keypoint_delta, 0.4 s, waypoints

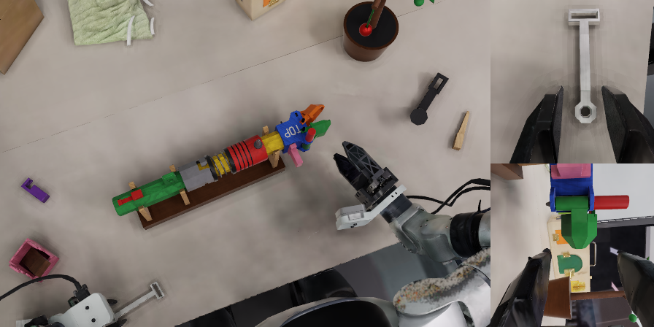R 163 850 281, -65 -1 76, 5 -100 2, 50. L -208 921 29, 55 76 34, 53 0 -85, 28. Camera 940, 0 96 30, 100 0 0

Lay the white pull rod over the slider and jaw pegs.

R500500500 L508511503497500504502500496
